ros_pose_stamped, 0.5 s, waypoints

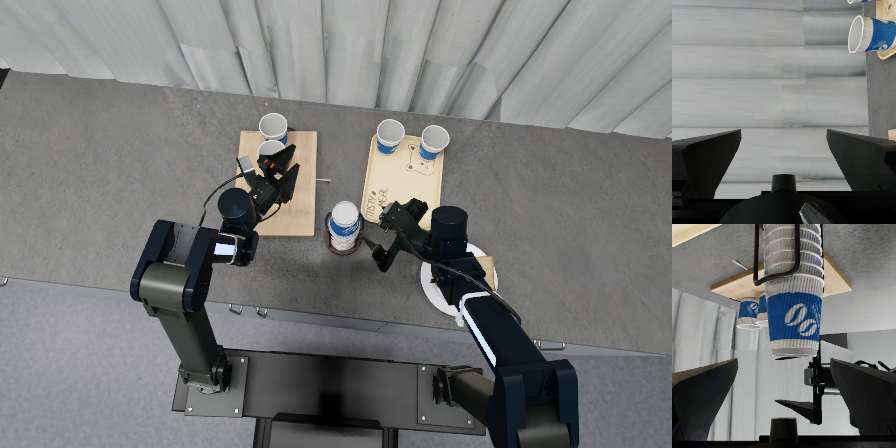R 330 -74 224, 47 72 -50, -84 55 -1, 83. L 462 116 256, 86 -51 0, -1 -1 -100, 82. Camera 56 6 1002, 33 1 -94, 6 -100 1
right_pose: {position: {x: 0.3305, y: -0.0744, z: 0.2242}, orientation: {x: -0.414, y: 0.761, z: 0.236, w: 0.439}}
right_gripper: {position: 0.0827}
left_pose: {position: {x: 0.4624, y: 0.1160, z: 0.2555}, orientation: {x: -0.355, y: 0.613, z: -0.616, w: 0.343}}
left_gripper: {position: 0.0823}

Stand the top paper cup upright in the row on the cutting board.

right_pose: {position: {x: 0.3334, y: -0.0548, z: 0.2238}, orientation: {x: -0.442, y: 0.743, z: 0.256, w: 0.432}}
right_gripper: {position: 0.0838}
left_pose: {position: {x: 0.4624, y: 0.1159, z: 0.2555}, orientation: {x: -0.355, y: 0.613, z: -0.616, w: 0.343}}
left_gripper: {position: 0.0838}
